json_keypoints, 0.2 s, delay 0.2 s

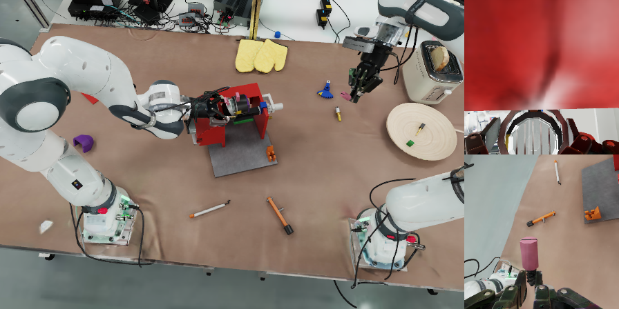R 327 -331 368, -62 22 -75, 77 36 -53, 12. L 355 74 218, 31 -88 -35, 95 32 2, 78. Camera -283 28 1110, 44 3 -90, 9 -100 1
{"right": {"points": [400.9, -357.4, 458.1, 314.3, -336.3, 376.2, 338.9, -324.8, 359.3]}, "left": {"points": [317.4, 179.9, 259.4, 401.0, 89.7, 218.7, 308.6, 58.0, 216.6]}}

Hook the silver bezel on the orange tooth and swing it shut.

{"right": {"points": [400.9, -357.2, 458.0, 318.8, -334.2, 373.0, 334.4, -326.9, 362.3]}, "left": {"points": [316.4, 183.9, 264.5, 377.7, 85.5, 222.0, 323.1, 67.3, 224.5]}}
